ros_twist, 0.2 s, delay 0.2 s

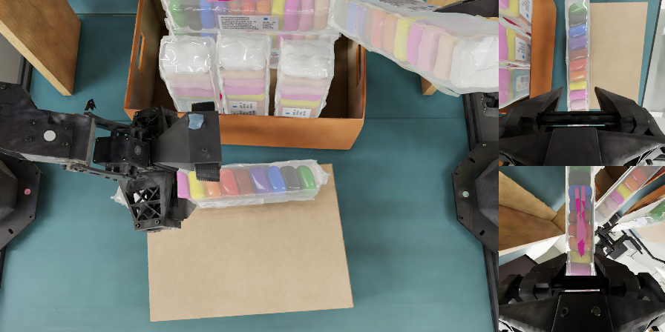R 102 -211 377, 22 95 -22, -70 0 -71, 39. L -13 74 194, 2 -41 -91, -100 -8 1, 64. Camera -157 -17 795, 27 1 -96, 1 -100 -1

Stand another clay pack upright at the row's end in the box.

right_twist: {linear: {x: 0.029, y: 0.039, z: -0.137}, angular: {x: -0.11, y: 0.69, z: -0.16}}
right_gripper: {position: 0.000}
left_twist: {linear: {x: 0.000, y: 0.000, z: 0.000}, angular: {x: 0.00, y: 0.00, z: 0.00}}
left_gripper: {position: 0.064}
